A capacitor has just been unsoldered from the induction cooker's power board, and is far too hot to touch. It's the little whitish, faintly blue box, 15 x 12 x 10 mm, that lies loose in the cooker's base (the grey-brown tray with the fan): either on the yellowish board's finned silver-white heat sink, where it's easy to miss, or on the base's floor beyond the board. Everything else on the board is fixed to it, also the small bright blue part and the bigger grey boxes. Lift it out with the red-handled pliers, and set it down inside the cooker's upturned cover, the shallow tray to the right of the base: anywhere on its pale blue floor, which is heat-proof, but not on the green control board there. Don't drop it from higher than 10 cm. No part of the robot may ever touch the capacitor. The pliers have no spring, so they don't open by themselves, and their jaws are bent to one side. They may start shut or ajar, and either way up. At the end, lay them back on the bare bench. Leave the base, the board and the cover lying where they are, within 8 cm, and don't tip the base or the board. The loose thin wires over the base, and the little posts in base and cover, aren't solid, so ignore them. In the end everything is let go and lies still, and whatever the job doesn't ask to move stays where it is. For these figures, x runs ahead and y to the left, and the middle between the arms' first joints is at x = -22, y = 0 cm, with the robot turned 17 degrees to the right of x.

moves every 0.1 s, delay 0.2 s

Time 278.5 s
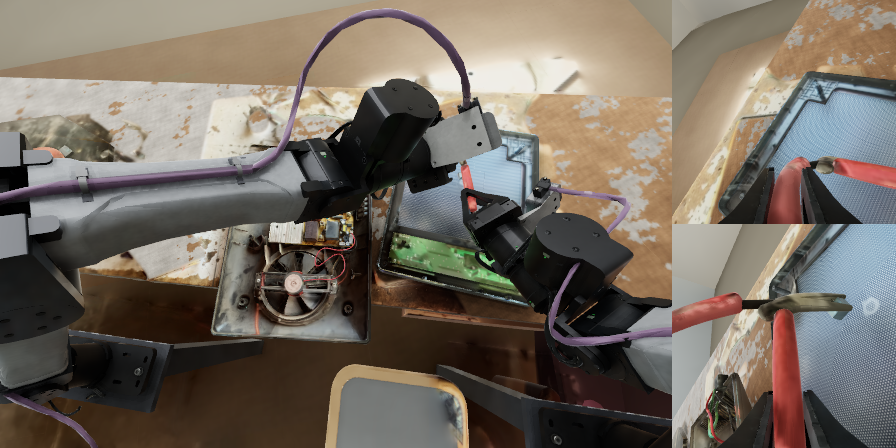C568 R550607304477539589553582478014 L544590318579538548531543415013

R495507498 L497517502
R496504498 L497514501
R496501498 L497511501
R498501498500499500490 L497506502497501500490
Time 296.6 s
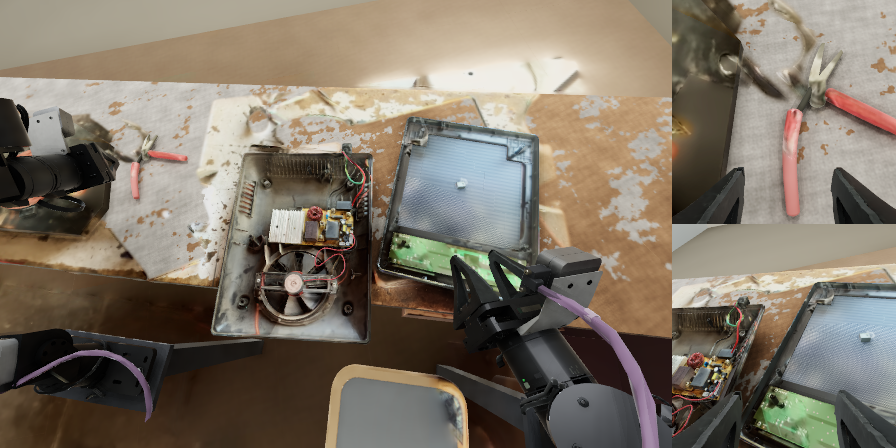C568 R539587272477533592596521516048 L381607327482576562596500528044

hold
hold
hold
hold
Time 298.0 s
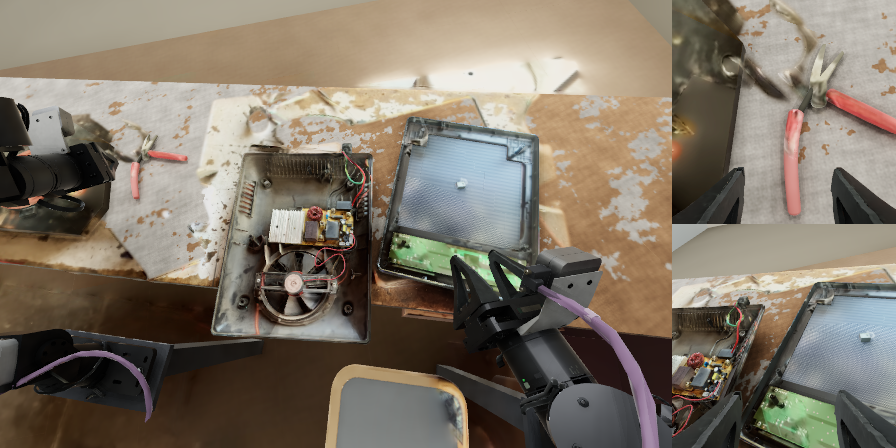C568 R539587272477533592596521516048 L381607327481576562596501529044

done
